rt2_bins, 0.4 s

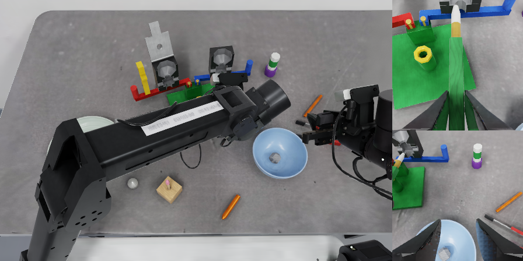R 287 -243 205, 73 24 -64, 24 -97 -10, 35. L 346 -60 128, 63 4 -78, 6 -100 0, 14. Camera -9 14 713, 46 -1 -89, -1 -100 0

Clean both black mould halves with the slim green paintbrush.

0 125 144 114 145 155 122 152 113 166 140 128 138 125 255
